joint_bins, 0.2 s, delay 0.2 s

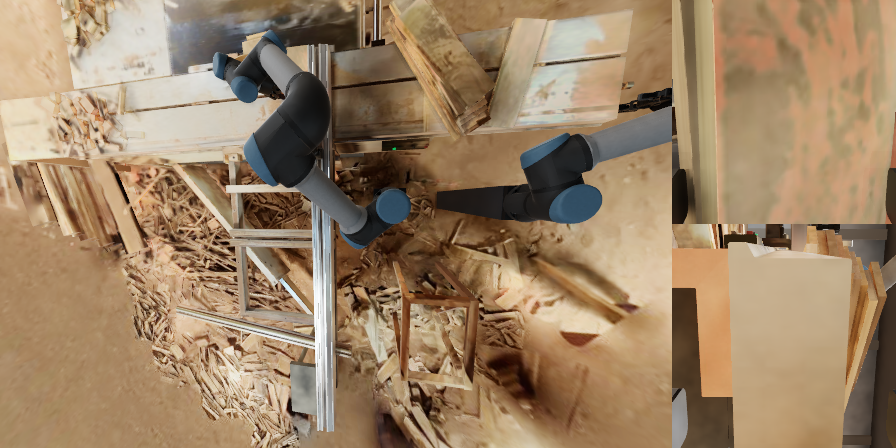R joints -249 -24 71 -46 -69 90, 362 -578 -32, 0 100 1, 0 -1 100, 85. L joints -141 -45 75 -97 -116 44, 485 686 39, 1 -56 -83, 0 -83 56, 85. Camera 31 325 955, -13 18 -97, -1 -98 -18

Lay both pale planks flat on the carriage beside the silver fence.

128 128 128 128 128 128 255 128 128 128 127 128 129 255
